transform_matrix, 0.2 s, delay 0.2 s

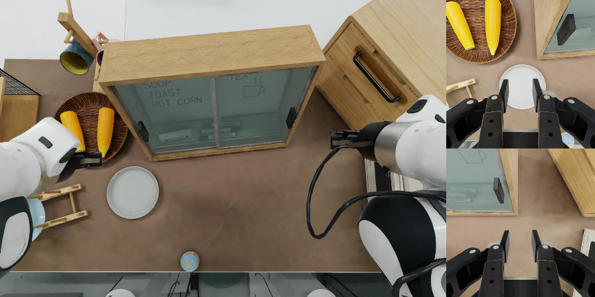R 588 -269 342, 28 7 -96, 12 -99 -3, 32. L 537 331 316, 21 1 -98, 3 -100 -1, 33. Camera 472 21 891, 15 -2 -99, 0 -100 2
right matrix: 0.951 0.120 0.283 0.588 0.105 -0.992 0.068 -0.269 0.289 -0.035 -0.957 0.342; gripper: 0.032
left matrix: 0.977 0.035 0.210 0.537 0.032 -0.999 0.014 0.331 0.210 -0.006 -0.978 0.316; gripper: 0.033

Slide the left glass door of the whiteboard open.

right matrix: 0.846 0.107 0.522 0.597 0.086 -0.994 0.064 -0.233 0.526 -0.010 -0.851 0.294
left matrix: 0.901 0.083 0.426 0.545 0.070 -0.996 0.046 0.286 0.428 -0.012 -0.904 0.291; gripper: 0.032
